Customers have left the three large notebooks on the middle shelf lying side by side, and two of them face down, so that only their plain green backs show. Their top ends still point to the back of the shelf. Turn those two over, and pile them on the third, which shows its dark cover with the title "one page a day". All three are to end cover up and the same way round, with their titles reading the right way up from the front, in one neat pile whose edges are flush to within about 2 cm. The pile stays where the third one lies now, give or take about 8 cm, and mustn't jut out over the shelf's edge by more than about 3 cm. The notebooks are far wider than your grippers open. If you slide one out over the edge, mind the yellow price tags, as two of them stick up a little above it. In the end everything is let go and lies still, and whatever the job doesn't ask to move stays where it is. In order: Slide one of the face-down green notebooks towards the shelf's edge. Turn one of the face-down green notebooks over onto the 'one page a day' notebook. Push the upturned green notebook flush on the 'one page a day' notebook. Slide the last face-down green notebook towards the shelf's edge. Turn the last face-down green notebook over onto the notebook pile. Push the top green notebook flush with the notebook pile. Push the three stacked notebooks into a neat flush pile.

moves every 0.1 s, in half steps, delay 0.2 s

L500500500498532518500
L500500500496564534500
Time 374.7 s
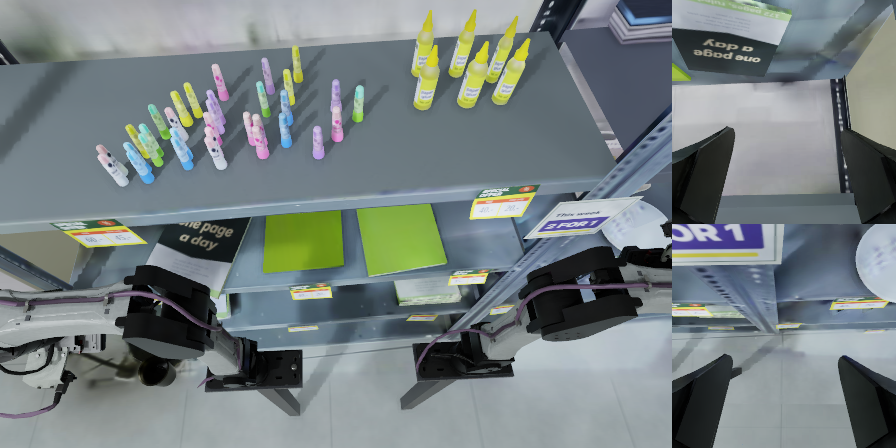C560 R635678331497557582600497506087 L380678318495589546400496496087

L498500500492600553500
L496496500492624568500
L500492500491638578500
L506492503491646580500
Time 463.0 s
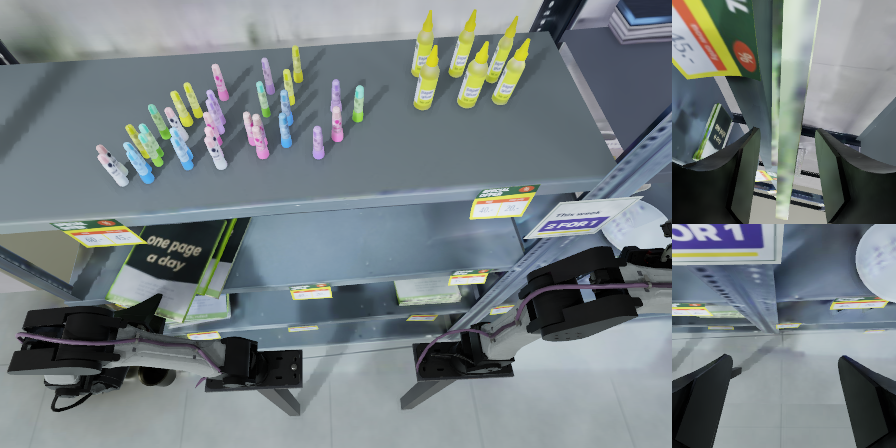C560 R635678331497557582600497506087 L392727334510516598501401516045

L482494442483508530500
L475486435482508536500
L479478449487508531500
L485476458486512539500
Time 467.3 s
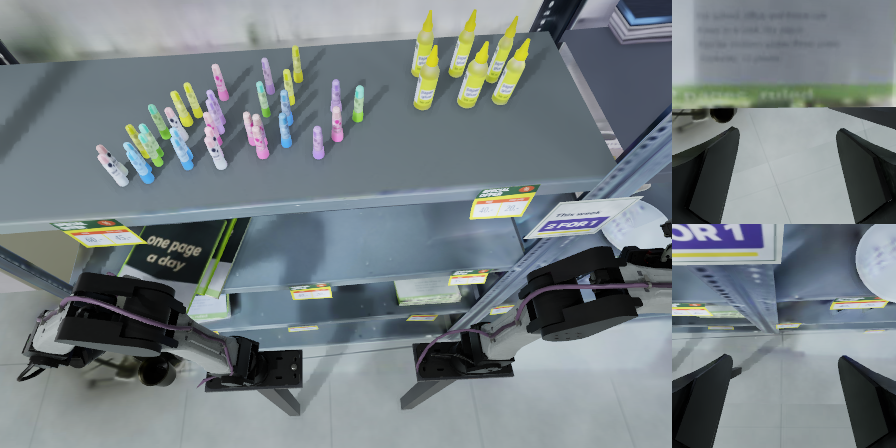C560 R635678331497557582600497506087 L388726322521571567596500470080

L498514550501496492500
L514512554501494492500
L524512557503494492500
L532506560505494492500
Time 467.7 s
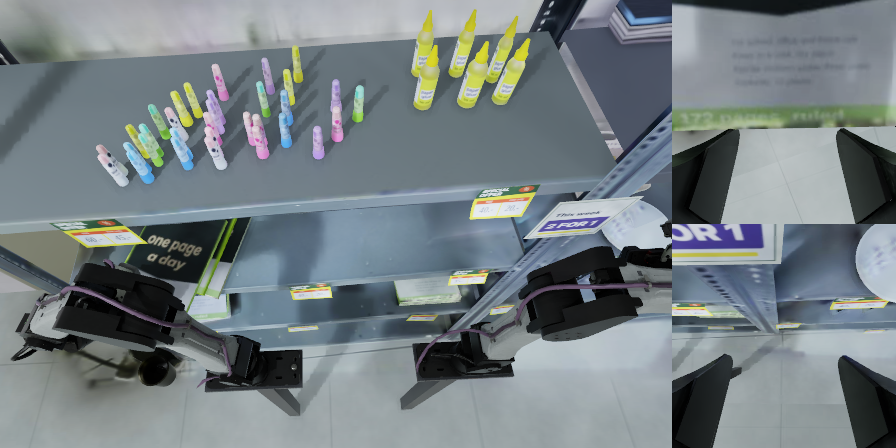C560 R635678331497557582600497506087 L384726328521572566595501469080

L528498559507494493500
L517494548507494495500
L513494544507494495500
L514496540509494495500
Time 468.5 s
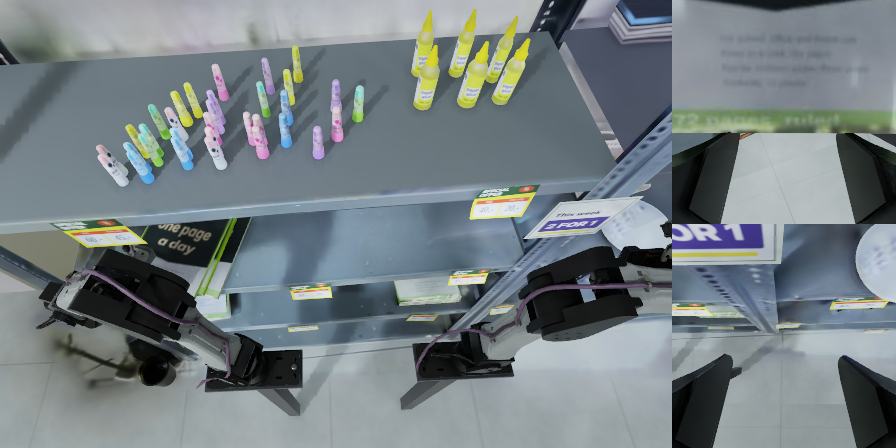C560 R635678331497557582600497506087 L390728338522573565595499470080

L511494531508498497500
L512494534508498497500
L513494532508498497500
L509494525508498497500
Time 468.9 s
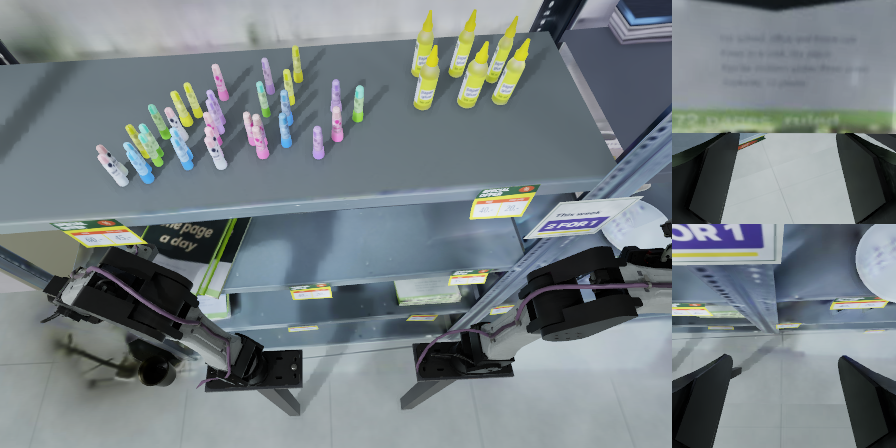C560 R635678331497557582600497506087 L390728340521573565595499470080

L508494521508498497500
L506496519508498497500
L506496519508498497500
L506494519508498497500
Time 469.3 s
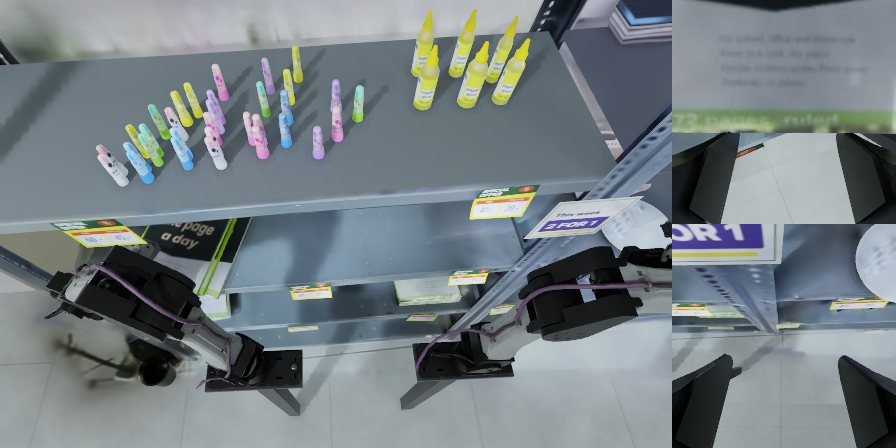C560 R635678331497557582600497506087 L391728341521573565596499470080

L504494517508500497500
L503494512506500497500
L501496508
L499498506
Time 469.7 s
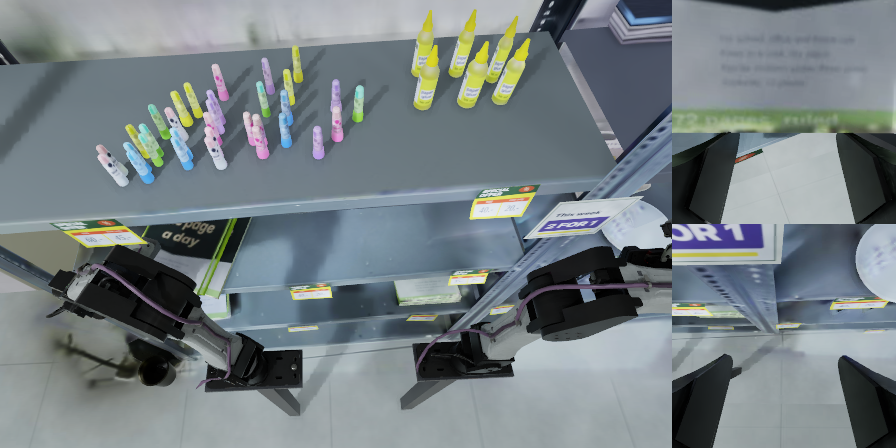C560 R635678331497557582600497506087 L392728342521572566596498471080

L500498504
hold
hold
hold
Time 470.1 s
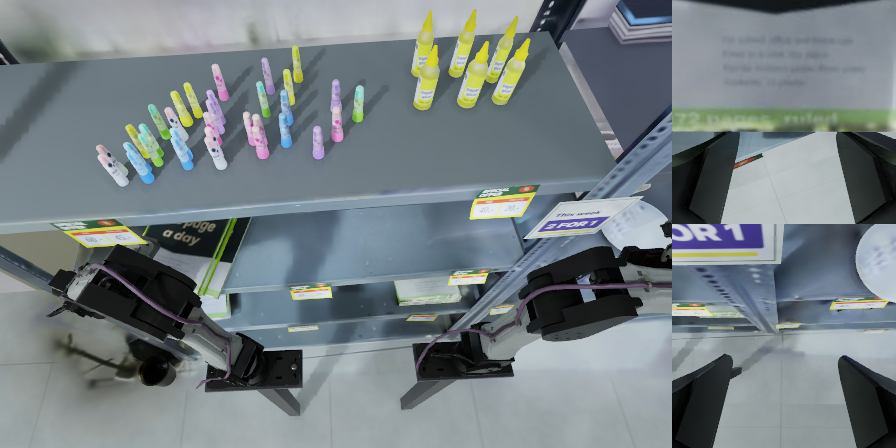C560 R635678331497557582600497506087 L392727343522571567596498471080

L498478498511496489507
L496456498523492478507
L490450501525490473505
L486458500523490470500
L494478501518492466500
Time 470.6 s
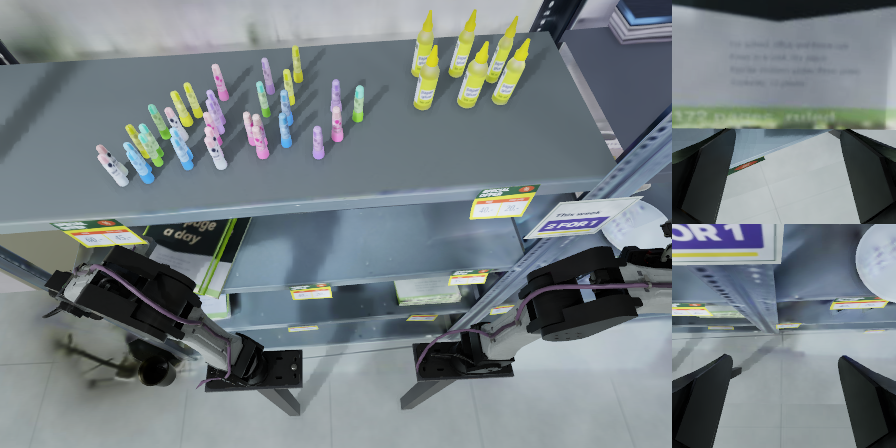C560 R635678331497557582600497506087 L391723345522565573596497473086

L498488500514492463500
L475488507516490464500
L452484515518486462500
L456490511514486467500
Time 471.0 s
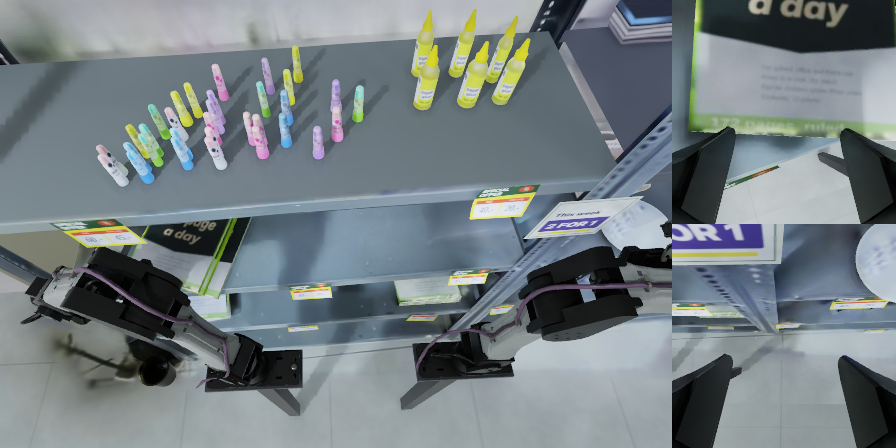C560 R635678331497557582600497506087 L388717347525554580597491475086

L461498522514486467500
L464504532514486463500
L462508532512486467500
L463516546511488471500
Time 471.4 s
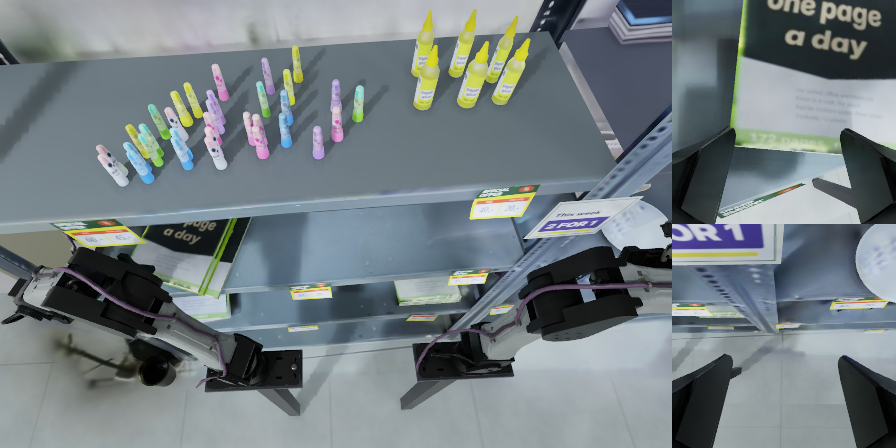C560 R635678331497557582600497506087 L378714353526540588596483479086

L467520561511490475500
L465520560510494481500
L470530573509498489500
L480534586511502495500
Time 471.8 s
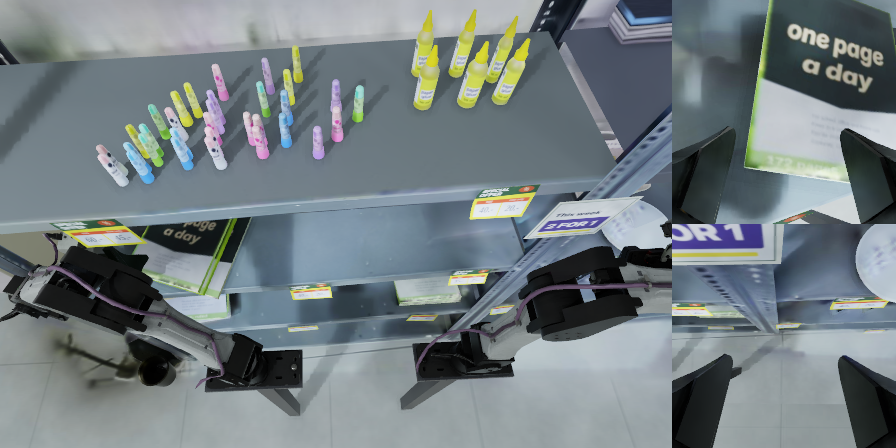C560 R635678331497557582600497506087 L374713358525530592594470485086

L492530588508506501500
L510536592505512507500
L519536597505516511500
L527536600504520515500
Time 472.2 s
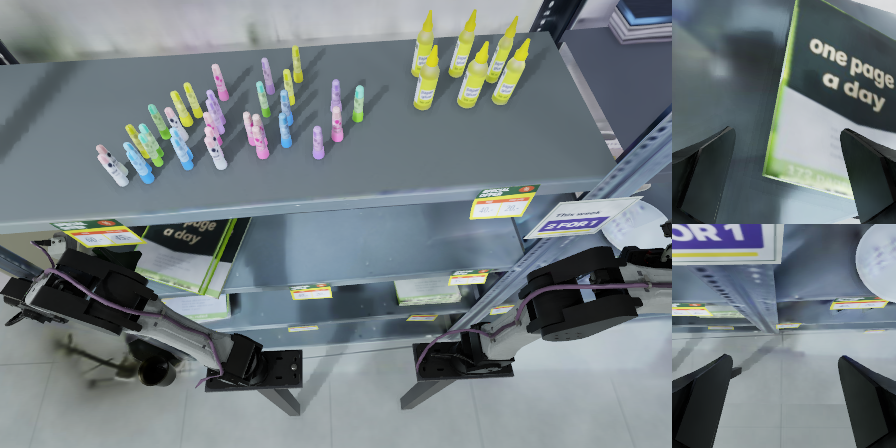C560 R635678331497557582600497506087 L369716360520525595592462491086

L531530598504522517500
L543528597502526514500
L554526597502526514500
L560528595501528512500
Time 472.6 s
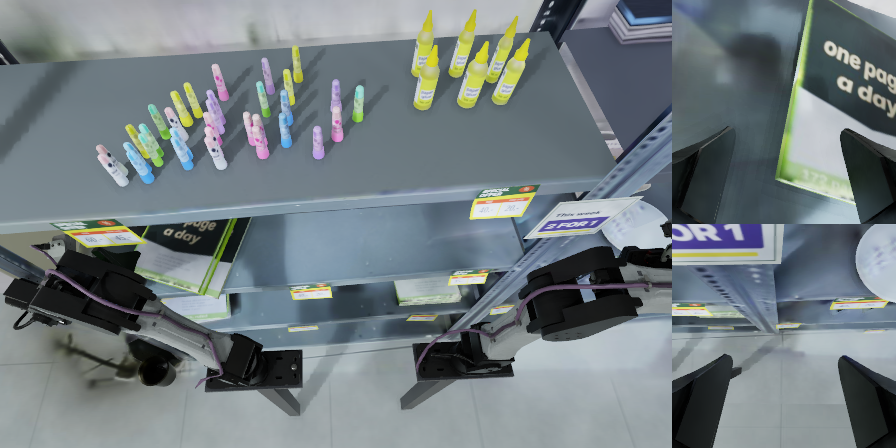C560 R635678331497557582600497506087 L366719361516523596592460494086

L566528596501528510500
L500500500500500500500
L500500500500500500500
L497494508
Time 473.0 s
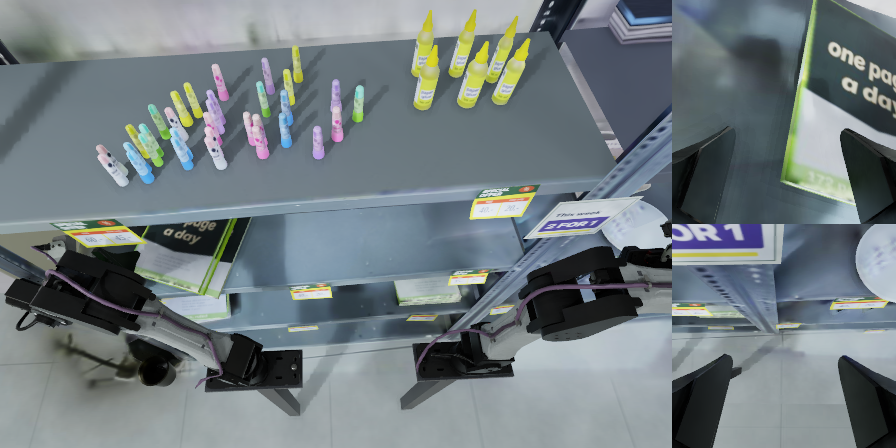C560 R635678331497557582600497506087 L366719361515522596592462494086

L495496506
L494498503
L494500503
L493502505
